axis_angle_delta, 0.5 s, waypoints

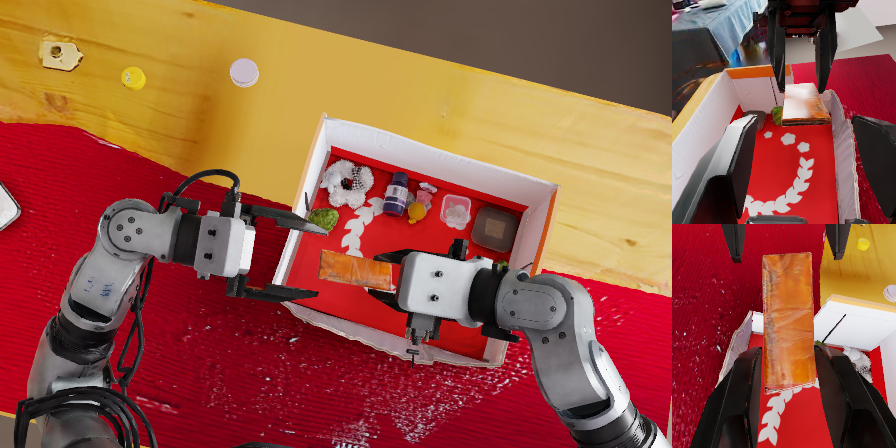R 267 -16 196, 2 83 -55, 99 6 13, 27. L 259 54 211, 11 -97 -21, -99 -8 -15, 54. Camera 162 3 857, 21 6 -98, 26 -96 0

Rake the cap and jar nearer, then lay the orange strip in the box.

right position: 0.1 0.0 0.1; rotation: -0.89 -0.40 -0.20 0.7; gripper: 0.0
left position: -0.2 -0.5 -0.2; rotation: -0.60 0.69 -0.42 0.9; gripper: 4.4
